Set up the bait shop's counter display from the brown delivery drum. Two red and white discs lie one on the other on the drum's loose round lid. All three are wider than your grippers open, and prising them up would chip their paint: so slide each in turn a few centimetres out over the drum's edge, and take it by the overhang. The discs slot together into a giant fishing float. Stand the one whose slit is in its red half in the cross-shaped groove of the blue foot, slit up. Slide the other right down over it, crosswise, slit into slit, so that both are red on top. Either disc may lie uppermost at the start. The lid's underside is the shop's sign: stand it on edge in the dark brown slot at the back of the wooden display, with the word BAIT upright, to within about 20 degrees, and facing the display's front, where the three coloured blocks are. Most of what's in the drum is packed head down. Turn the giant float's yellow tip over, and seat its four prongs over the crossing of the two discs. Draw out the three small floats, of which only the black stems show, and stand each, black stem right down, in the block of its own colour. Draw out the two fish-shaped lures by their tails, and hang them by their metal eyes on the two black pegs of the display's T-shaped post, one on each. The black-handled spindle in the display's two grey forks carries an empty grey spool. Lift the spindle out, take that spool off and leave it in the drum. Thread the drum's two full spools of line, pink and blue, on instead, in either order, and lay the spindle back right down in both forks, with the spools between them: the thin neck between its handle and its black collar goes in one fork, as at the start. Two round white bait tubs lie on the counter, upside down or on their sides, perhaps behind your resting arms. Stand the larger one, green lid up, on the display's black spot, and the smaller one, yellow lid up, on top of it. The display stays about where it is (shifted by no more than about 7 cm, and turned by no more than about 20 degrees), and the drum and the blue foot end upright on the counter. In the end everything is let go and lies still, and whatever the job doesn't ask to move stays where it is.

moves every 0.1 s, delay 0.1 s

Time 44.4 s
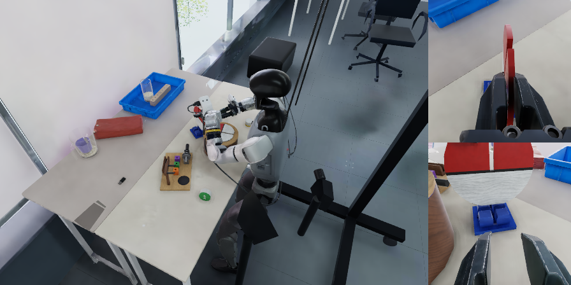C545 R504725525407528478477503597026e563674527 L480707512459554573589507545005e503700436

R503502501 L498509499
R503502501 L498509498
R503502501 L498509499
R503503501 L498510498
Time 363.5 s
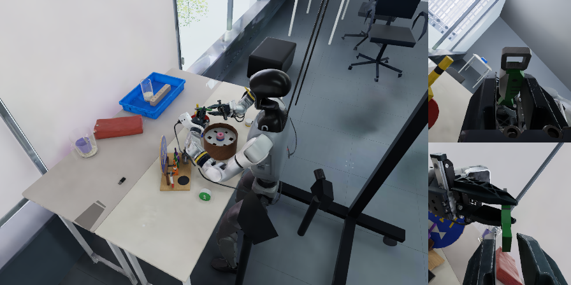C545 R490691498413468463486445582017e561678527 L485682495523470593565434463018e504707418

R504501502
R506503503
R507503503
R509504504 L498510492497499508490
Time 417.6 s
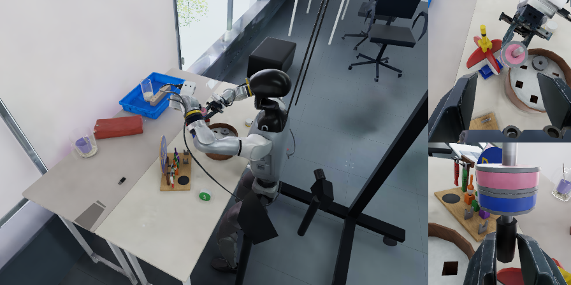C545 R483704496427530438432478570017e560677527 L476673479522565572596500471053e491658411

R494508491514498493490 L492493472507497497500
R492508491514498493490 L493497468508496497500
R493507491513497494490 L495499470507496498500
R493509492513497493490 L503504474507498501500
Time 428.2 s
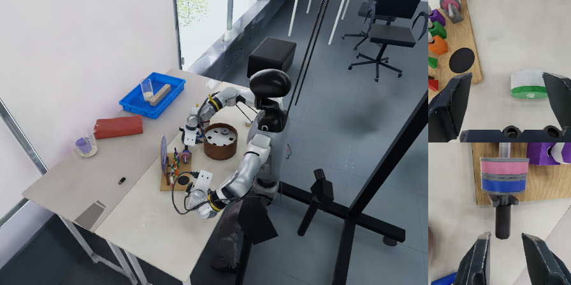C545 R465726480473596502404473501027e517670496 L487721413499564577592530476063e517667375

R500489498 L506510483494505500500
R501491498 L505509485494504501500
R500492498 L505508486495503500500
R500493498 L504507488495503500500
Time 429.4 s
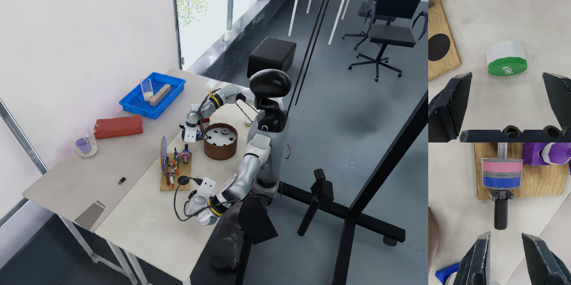C545 R466722480473596502404473501027e517668496 L491726406507570571588529463063e517671374

R499497498 L500501496
R499497498 L500501496
R499497498 L501502496
R499497498 L500502496
R499497498 L500501496
R499497498 L500501496
R500498498 L500501496
L500501496
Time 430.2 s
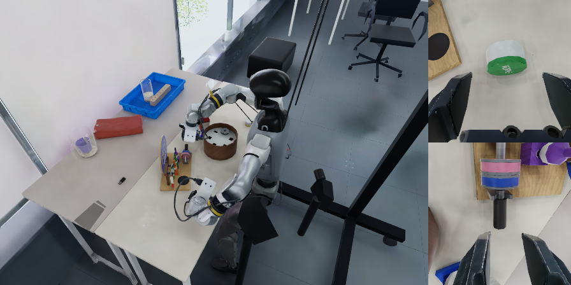C545 R466721479473596501404473501027e517667496 L491726406507570571588529463063e517671374

L500501496
L500501496
L500501496
L500501496
L500501497
L499501498
L500500498
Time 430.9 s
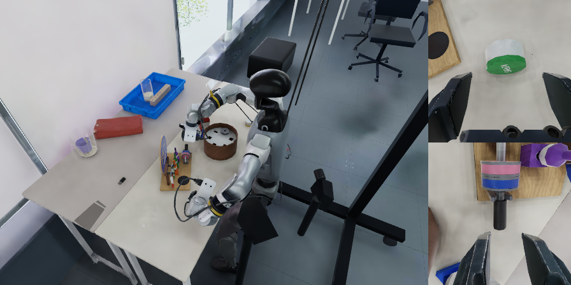C545 R466721479473596501404473501027e517667496 L491726406506570571589529464063e517670374

L500500498
L500500498
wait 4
L500503501499497500500
L501504503499493500500
L503506506498491500500
L503505507498491500500
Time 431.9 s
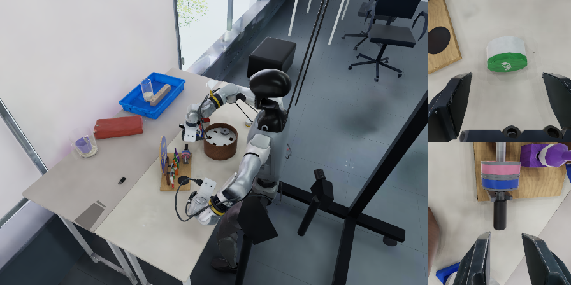C545 R466721479473596501404473501027e517667496 L491727406500572569591529471063e517668374

L502506508499495500500
L502507508
L501508507
L501507508
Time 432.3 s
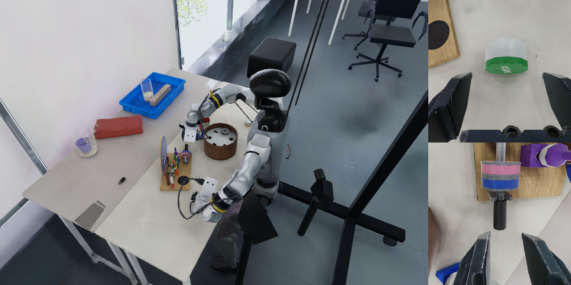C545 R466721479473596501404473501027e517667496 L491730408498573568592528473063e518666374

L500505508
L500505508
L499505509
L499506509
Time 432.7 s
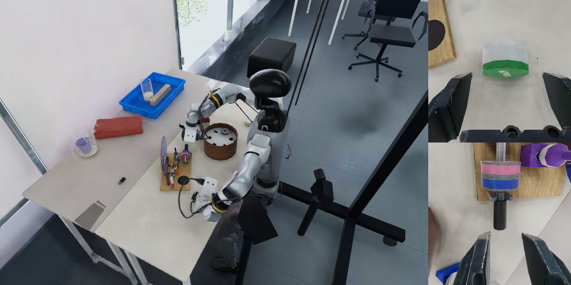C545 R466721479473596501404473501027e517667496 L491732410497573568592528473063e518667374

L500505509
L500505509
L500505509
L499505509
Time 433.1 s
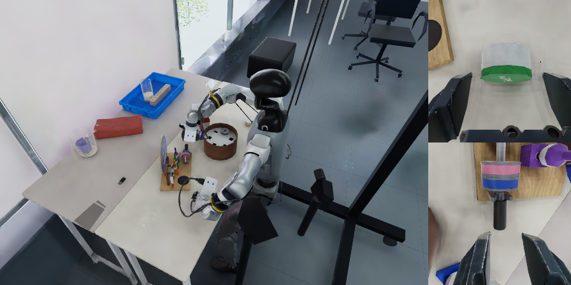C545 R466721479473596501404473501027e517667496 L491734412498573568592528473063e517669374

L499505509
L499505510
L500505509
L500503507
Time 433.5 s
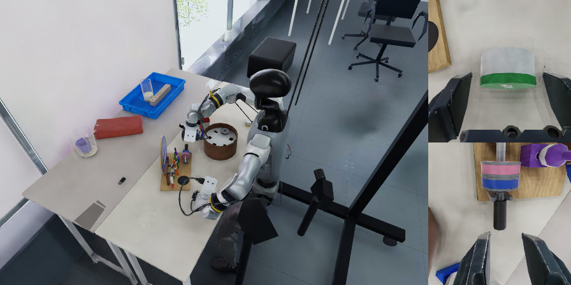C545 R466721479473596501404473501027e517667496 L491736413498574568592528473063e517670374

L500501505
L499499504
L499499504
L499499504
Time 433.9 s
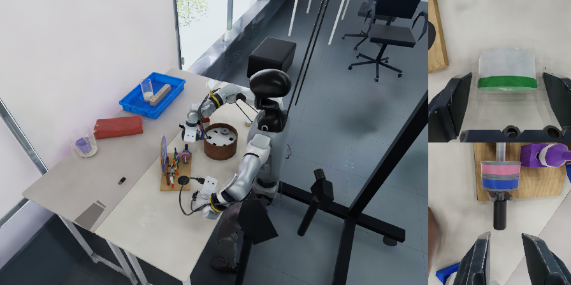C545 R466721479473596501404473501027e517667496 L491736414498573568592528473063e517670374

L499499504
L500498504
L500498504
L499499504
L499499503
L499499503
L500499503
L500499504
L500499504
L499499503
L499499503
L499498503
L500498504
L500498504
L499498503
L499498503
L499498503
L499499503
L499498503
L499499503
L499499503
L500499503501500500460
L500499503501500500460
L500499502501500500460
L500499502501500500460
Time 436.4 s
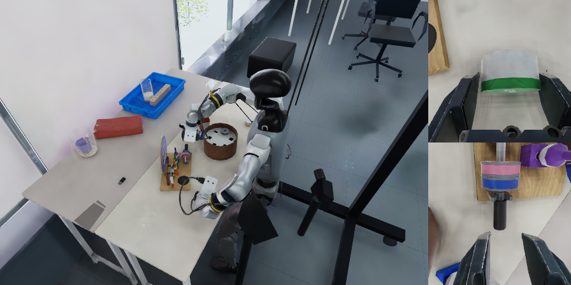C545 R466721479473596501404473501027e517667496 L491736414498573568592528473049e517670374

L499499502501500500460
L500499502501500500460
L500499502
L500499502
L499499502
L500499502
L500499503
L500499503
L500499502
L499499502
L500499502
L500499502
L500499503
L500499502
L500499502
L500499502
L500499502
L500499502
L499499502
L499499502
L500499502
L500499502
L499499502
L499499502
L500499502
L500499503
L499499502
L499489502
L499478502
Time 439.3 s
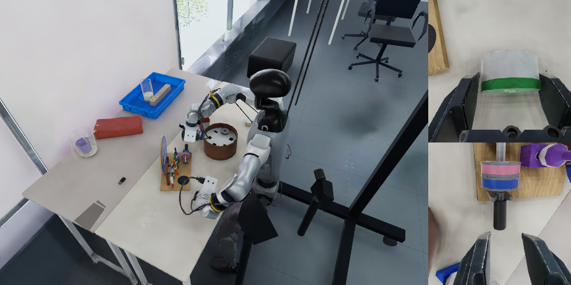C545 R466721479473596501404473501027e517667496 L491736414498574568592528473049e517668375

L499468503500502502490
L498466506500504504490
L496477508497508509490
L493489510495511513490
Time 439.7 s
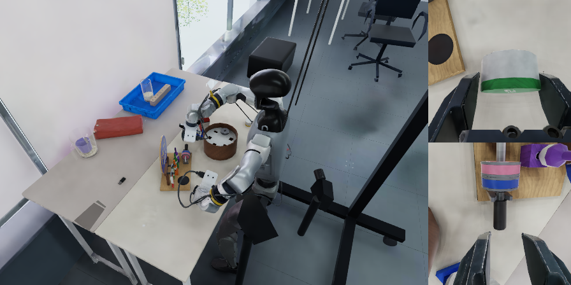C545 R466721479473596501404473501027e517667496 L490725415496576565589533467049e518661376

L493498509492513515490
L492500507490513516490
L491500507490514517490
L491500507490514517490
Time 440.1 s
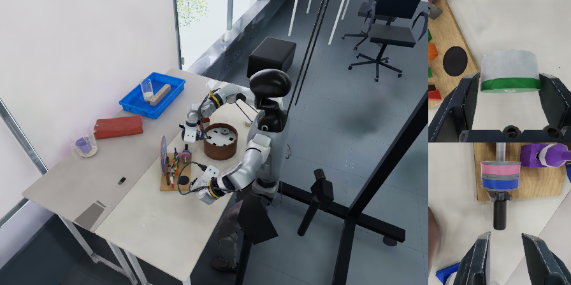C545 R466721479473596501404473501027e517667496 L488725417492581559577542452049e518658377

L491500507490514517490
L491500507490514517490
L490499507490514517490
L490499507491514517490
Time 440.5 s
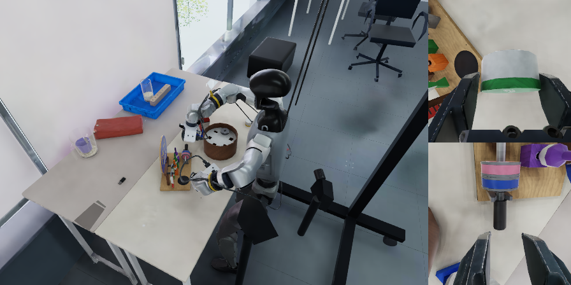C545 R466721479473596501404473501027e517667496 L485726419485585550557549434049e519657377

L489499507491514518490
L489499507491514518490
L489498508490514518490
L489498509490514518490
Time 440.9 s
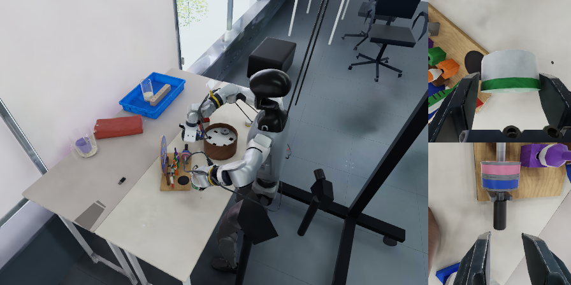C545 R466721479473596501404473501027e517667496 L482726420476587543536549420049e519657377

L489498509491514518490
L488498509491514518490
L488497509491514518490
L488497509491515518490
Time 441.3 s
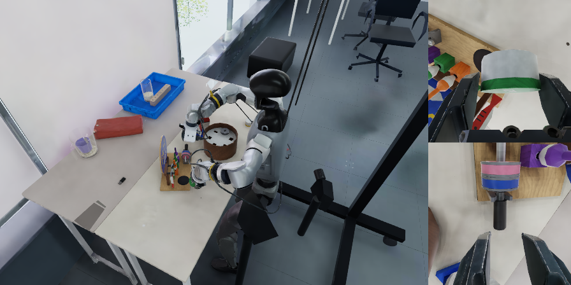C545 R466721479473596501404473501027e517667496 L480727423467586538513544411049e518658377

L488496509490515519490
L488496509490515519490
L488495510491514519490
L487495510491514519490
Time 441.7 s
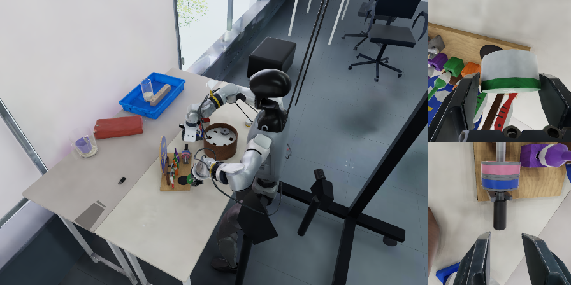C545 R466721479473596501404473501027e517667496 L477727424458584534493534406049e517661376

L487495510491515519490
L487495510491515519490
L487495510491515519490
L488494510491515519490
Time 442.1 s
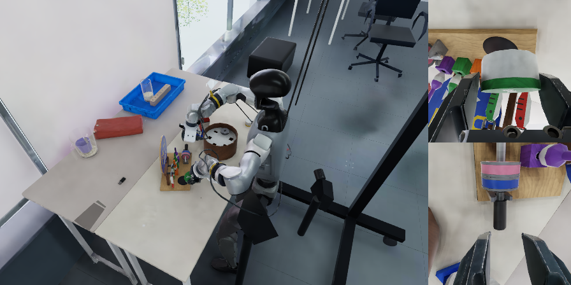C545 R466721479473596501404473501027e517667496 L473727426447578533470518406049e515665376

L489495510491515519490
L490496510491515519490
L488500511493512515490
L487503510495509511490
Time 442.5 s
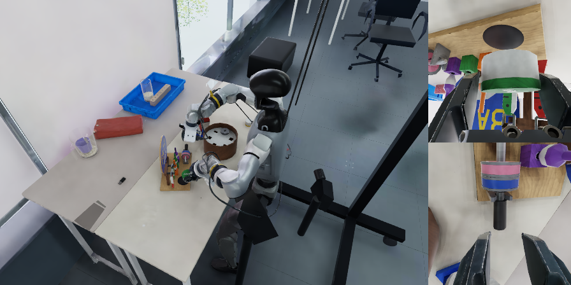C545 R466721479473596501404473501027e517667496 L470728429439572535453503412049e513670376

L487505509497506508490
L489502504498503506490
L492501504499502504490
L492501505500501503490
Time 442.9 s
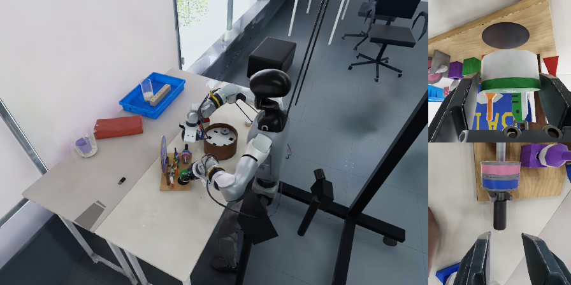C545 R466721479473596501404473501027e517667496 L467730430438570534451499413049e512675377

L492502506
L492502506
L491501505
L492500506
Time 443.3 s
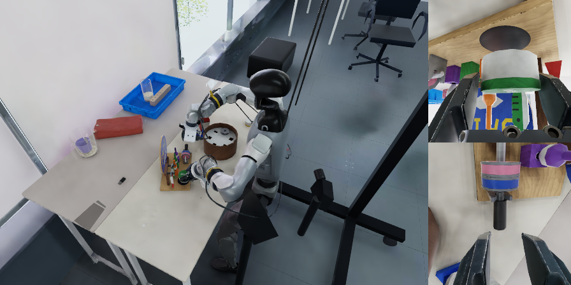C545 R466721479473596501404473501027e517667496 L466733431438570534451499413049e511677378

L494498505
L496497504
L496495504501501503490
L496495505501501503490
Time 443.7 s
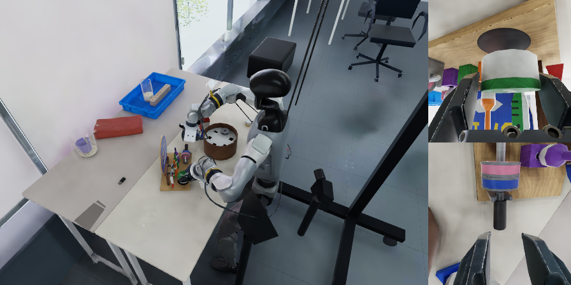C545 R466721479473596501404473501027e517667496 L465733431437570534451498413049e510678378

L497495505
L497495505
L497494504
L497494504
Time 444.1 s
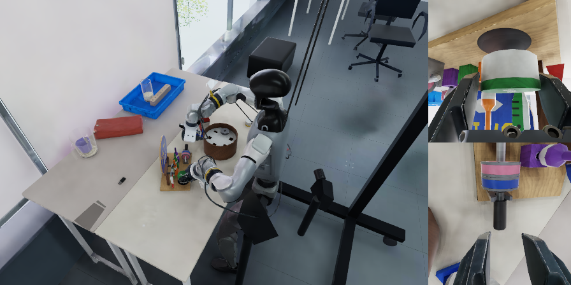C545 R466721479473596501404473501027e517667496 L465733431437570534451498413049e510678378

L497494505
L497495505
L497495505
L497494505
L497494505
L497495505
L497494505
L497494505
L497494505
L497494505
L497494505
L498496504
L498497503
L499497502
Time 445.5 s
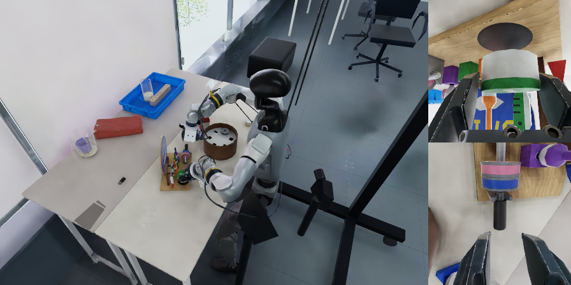C545 R466721479473596501404473501027e517667496 L465733431437569534450497413049e510678379

L499498502
L499498502
L499498502
L500500502
L501503503
L501505503
L502507502500500501490
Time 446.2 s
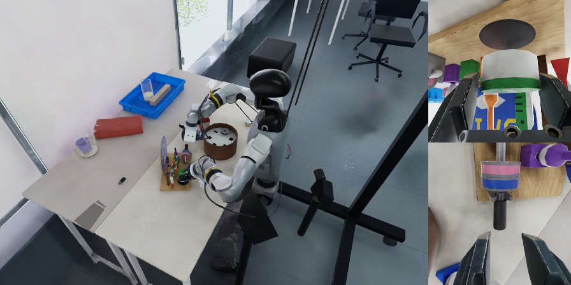C545 R466721479473596501404473501027e517667496 L465733433436568535450498414049e510679379

L501507500
L500507499
L500507499
L500508499
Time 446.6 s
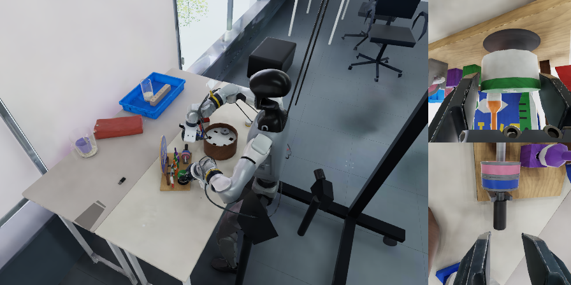C545 R466721479473596501404473501027e517667496 L465735433436568535450497413049e510681379

L500508499
L500508499
L501507499
L501507500
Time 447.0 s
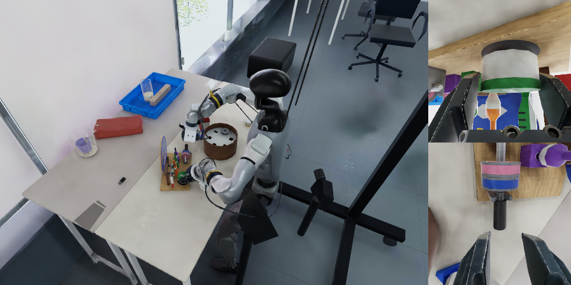C545 R466721479473596501404473501027e517667496 L465737433435568535450497413049e510682379

L500505500
L500504500
L501502499
hold
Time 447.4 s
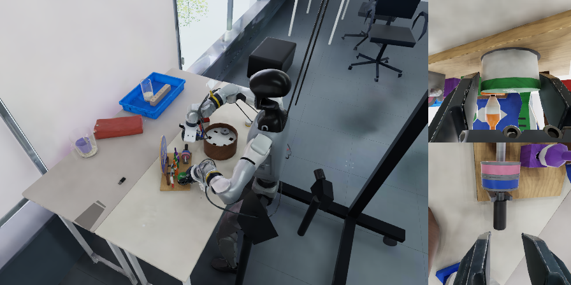C545 R466721479473596501404473501027e517667496 L465738433435568535450497413049e510683379

hold
hold
L501502500
L501502500
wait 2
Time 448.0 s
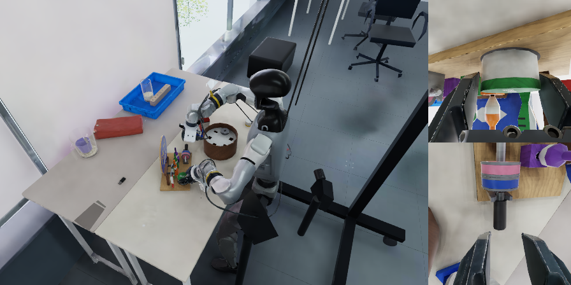C545 R466721479473596501404473501027e517667497 L464738433435568535450497413049e510683379

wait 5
L500500500
hold
hold
hold
R509503488494504501530 L500500500500500500514
R518506476488508502530 L500500500500500500509
R519506476488507501517 L500500500500500500506
R522502475487507501500 L499498500
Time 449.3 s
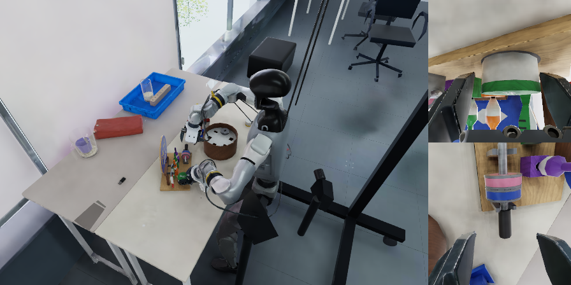C545 R470723474471596494405472510056e518669499 L465739432436568535450497413057e510683379

R524498474484508502500 L499498500
R530493474480508502500 L501496499
R530487475478506503500 L502494498
R528481481478505504500 L505491498
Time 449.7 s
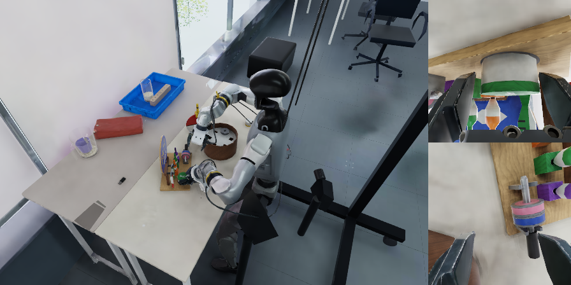C545 R479722467467592479407473526056e521674505 L465739432436569534450496414056e510682379

R527479484477504504500 L505488499
R526476489478504504500 L506486498
R525475493478504504500 L507484498
R525475499478504504500 L508483498
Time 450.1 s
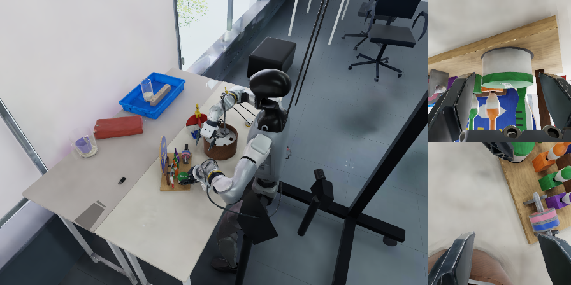C545 R489716464461581456411479541056e531681514 L468735430436569534450496414056e512678377

R525475504477505504500 L509482498
R526476509478505504500 L509482498
R526476511478505504500 L509481499
R527478517479506503500 L508480504501503502500
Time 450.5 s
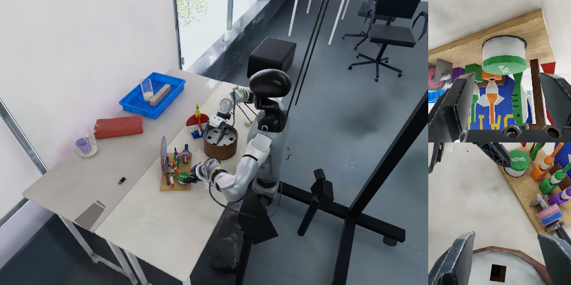C545 R498710470454568442416489554056e547686522 L471729429436568534450496414056e513672376

R527480520479506503500 L507479509500505503500
R519484513485504503500 L505485509500504503500
R518486514488504504500 L504487510499505503500
R521489518488505502500 L502488510498505503500
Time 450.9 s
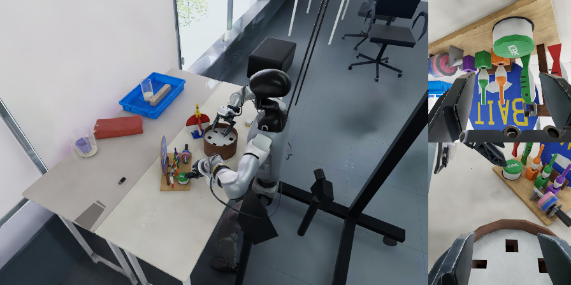C545 R504707475449557436421498561056e565686525 L473725431436567537446494416056e514669376

R524493524488507500500 L501487511498506503500
R522490524489507503500 L502488511498505503500
R522492527491508503500 L502488510498505503500
R523495531494509502500 L502487512499506503500
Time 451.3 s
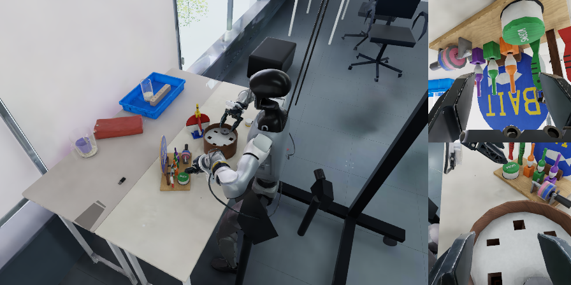C545 R515708485443548434430512570056e583685520 L473720436436565541439490421056e512670377

R523497532496508501500 L502487511498506503500
R525502533497508499500 L502488511498506503500
R527506533497509497500 L503488511498506503500
R518505521498506498500 L502492506499504502500
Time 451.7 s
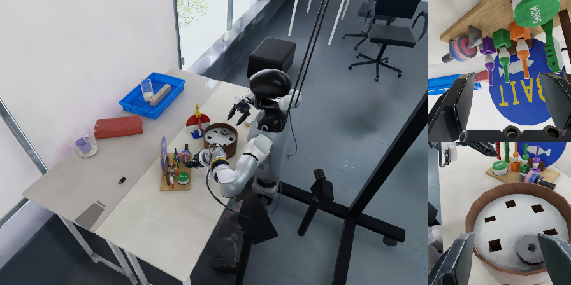C545 R523708497436546439438516577056e594686514 L474717439437564544434486426056e511670378

R519506520500505497500 L501492507499504502500
R524509521500505495500 L501490508499504503500
R530514528499509493500 L501487511499505503500
R521509519500506496500 L500491506499503502500
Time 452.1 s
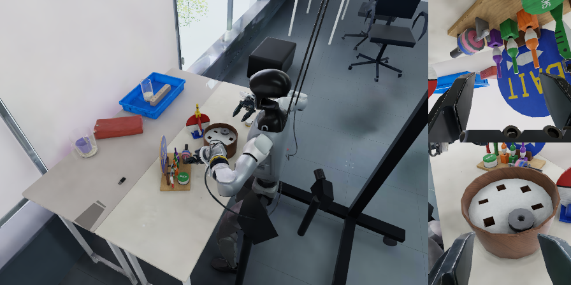C545 R530710504433547443444518581056e599686510 L474714442438563546431484430056e509671379

R521510519501505496500 L501492507499504502500
R525513521502505494500 L500490507498504503500e494506504
R531517527502508492500 L500487510498505504500e491507506
R522512517501505494500 L500490507499503503500
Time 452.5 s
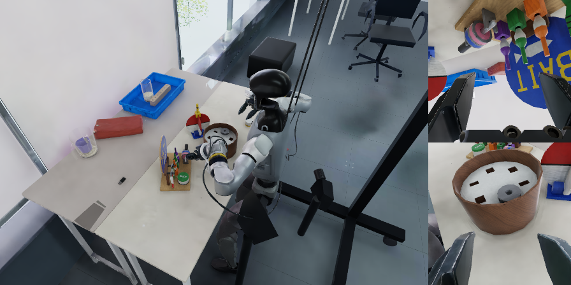C545 R537714512431551449451519585056e602686506 L476712445441563549426481436056e507672380

R522513517502506494500 L498490505499502503500
R525515520504506493500e508488495 L499489507499503503500
R531519526505508492500e508486494 L499487510499505503500
R522513517504505494500 L499492506499503502500
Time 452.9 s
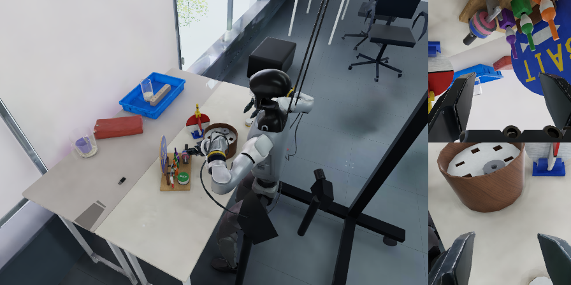C545 R544718520430557458459517590056e604685504 L476708448441562552423477440056e505672382

R520515516505505495500 L499493505498502501500
R521518517506506493500 L499491507498503502500
R524520519507507492500 L500490508499504502500
R520517515506505493500e503491499 L500494505499502501500
